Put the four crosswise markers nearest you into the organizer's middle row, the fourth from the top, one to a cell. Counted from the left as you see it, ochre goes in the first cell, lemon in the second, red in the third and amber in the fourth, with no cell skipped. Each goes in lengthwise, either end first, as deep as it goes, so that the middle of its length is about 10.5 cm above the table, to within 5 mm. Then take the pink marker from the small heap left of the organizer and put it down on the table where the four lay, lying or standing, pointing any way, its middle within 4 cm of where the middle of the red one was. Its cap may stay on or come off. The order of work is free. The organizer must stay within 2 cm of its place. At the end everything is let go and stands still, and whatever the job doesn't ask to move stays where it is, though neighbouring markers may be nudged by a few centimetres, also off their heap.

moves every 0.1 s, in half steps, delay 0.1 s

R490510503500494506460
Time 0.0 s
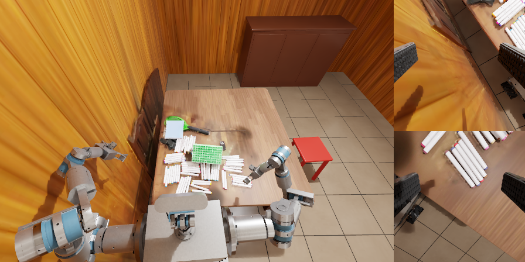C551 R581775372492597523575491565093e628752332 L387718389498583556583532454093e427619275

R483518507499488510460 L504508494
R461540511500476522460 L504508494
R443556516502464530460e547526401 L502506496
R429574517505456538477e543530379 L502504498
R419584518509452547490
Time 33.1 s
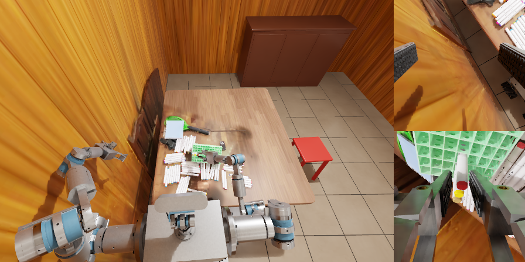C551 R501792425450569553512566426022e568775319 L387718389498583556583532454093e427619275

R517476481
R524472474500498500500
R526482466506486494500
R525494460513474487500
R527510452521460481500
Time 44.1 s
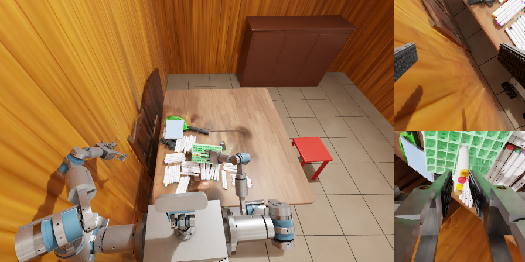C551 R506782420451570552515565426020e568773322 L387718389498583556583532454093e427619275

R478464474518474475500
R465478483522466469500
R453496491527458462500
R444504498529452454500
R438508498532442448500
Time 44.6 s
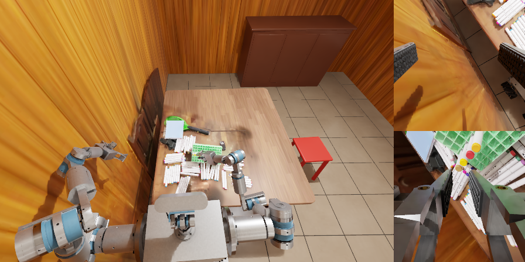C551 R496778415456574551558567454020e569769331 L387718389498583556583532454093e427619275

R436508499534436444500
R436508499534432440500
R436508499535428436500
R440512502533424436500
R443516506531422436500
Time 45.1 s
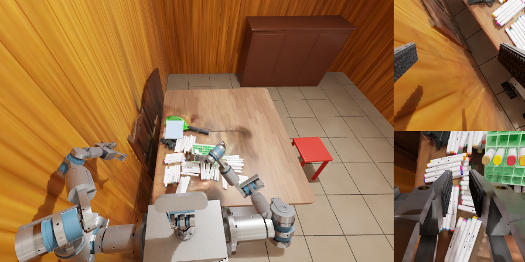C551 R480782415467580550594523525020e567757346 L387718389498583556583532454093e427619275

R453526515529422436500e464454534
R461536519526422438500e460464521
R474548524522426441500
R484552531518428443500
R493558536514434449500e476486504
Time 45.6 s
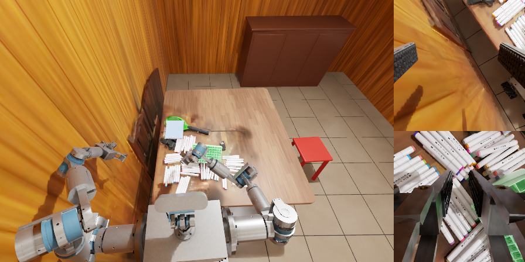C551 R472793420479584549548465581020e560747354 L387718389498583556583532454093e427619275

R497560536513440455500e474500492
R500568534509450463500
R499566538506456468500
R499560536506468476500e473506486
R500556532503478482500e468514476
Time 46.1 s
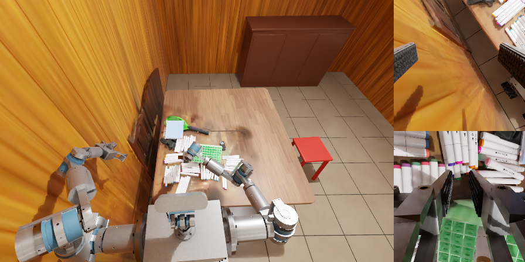C551 R472810430485586549493450586020e555744354 L387718389498583556583532454093e427619275

R498550522501488490500
R498540522500496496500
R499526516
R499516508e487514483
R500508504e491514483
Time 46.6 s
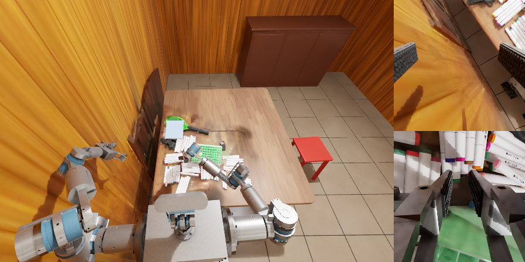C551 R472818435487587548486450585020e550746351 L387718389498583556583532454093e427619275

R500506498
hold
hold
Re487516479
Re476522464
R498502496
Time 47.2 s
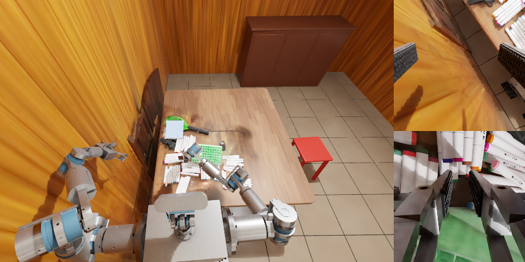C551 R471819435487587548486450585020e547748348 L387718389498583556583532454093e427619275

hold
hold
hold
hold
hold
